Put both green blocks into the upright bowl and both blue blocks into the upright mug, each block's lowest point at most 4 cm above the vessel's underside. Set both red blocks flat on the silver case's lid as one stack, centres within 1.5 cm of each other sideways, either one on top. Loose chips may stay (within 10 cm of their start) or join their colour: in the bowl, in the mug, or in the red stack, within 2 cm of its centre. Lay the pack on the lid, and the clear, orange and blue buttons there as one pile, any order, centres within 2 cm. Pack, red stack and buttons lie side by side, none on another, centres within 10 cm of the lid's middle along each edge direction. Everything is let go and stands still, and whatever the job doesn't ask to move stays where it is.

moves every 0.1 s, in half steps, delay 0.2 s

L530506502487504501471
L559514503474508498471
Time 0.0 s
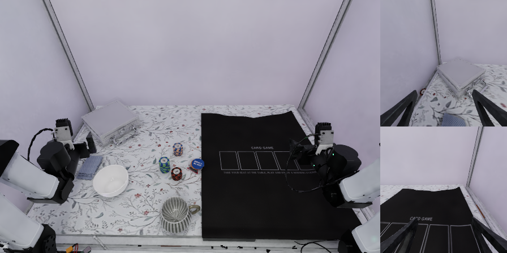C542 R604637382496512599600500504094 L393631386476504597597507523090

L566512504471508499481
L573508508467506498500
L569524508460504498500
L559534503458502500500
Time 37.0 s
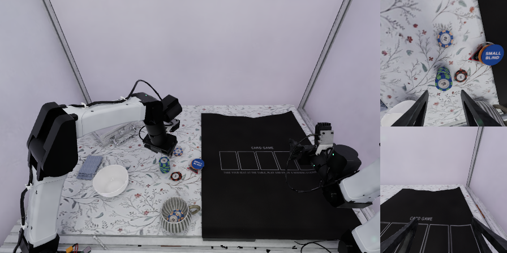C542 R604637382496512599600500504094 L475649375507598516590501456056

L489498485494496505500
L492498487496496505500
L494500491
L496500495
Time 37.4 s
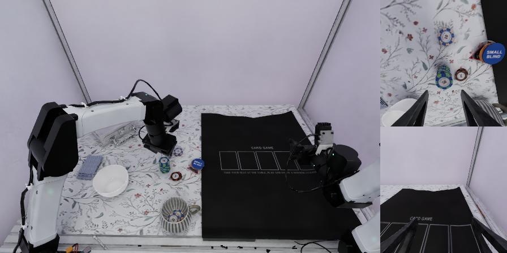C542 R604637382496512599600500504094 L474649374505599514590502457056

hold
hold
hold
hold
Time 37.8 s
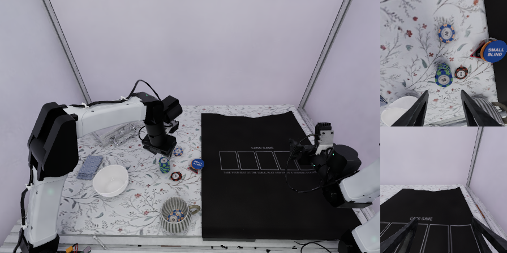C542 R604637382496512599600500504094 L474649373504599513591502458056

L500522500500502500516
L500540500500502500516
L499554502500502500511
L502544504
L507540510
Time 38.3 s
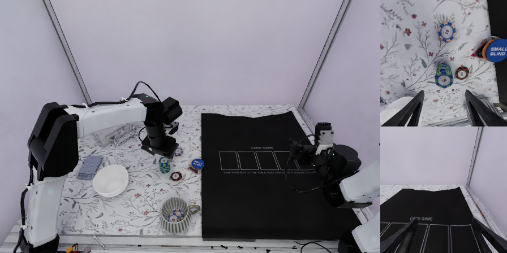C542 R604637382496512599600500504094 L473653372503599512591502458071

L509538511
L506542509
L504542505
L504538508
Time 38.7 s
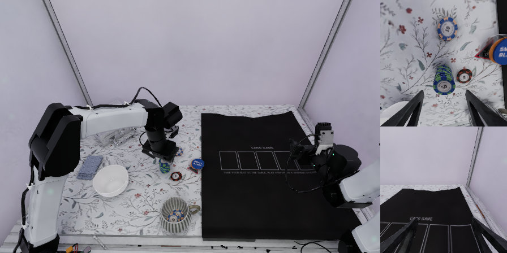C542 R604637382496512599600500504094 L473656372504599513591502458072

L504534508
L504532508
L503534507
L502528504
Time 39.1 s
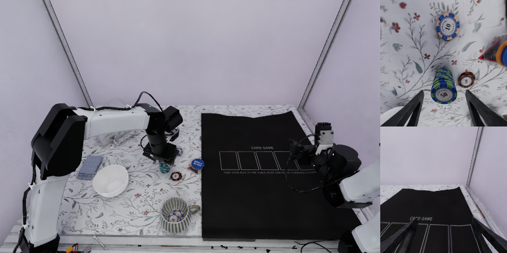C542 R604637382496512599600500504094 L473660373504599513591502458072

L502524504
L502518504
L501516506
L500516503
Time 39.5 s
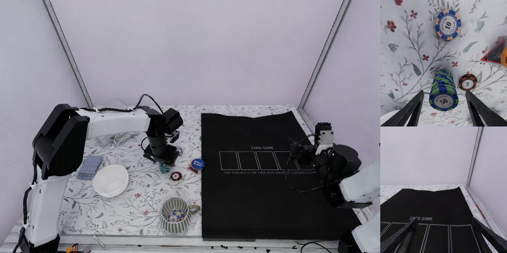C542 R604637382496512599600500504094 L473661373504599513591502458072

L500516503
L499514502
L500508503
L500502503
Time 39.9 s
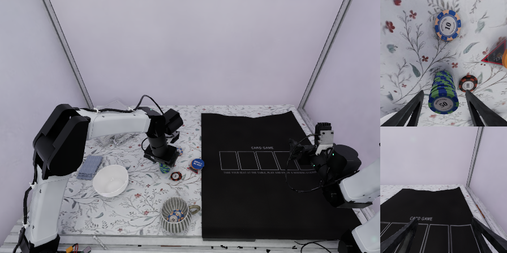C542 R604637382496512599600500504094 L474663373504599513591502458072

hold
hold
hold
hold
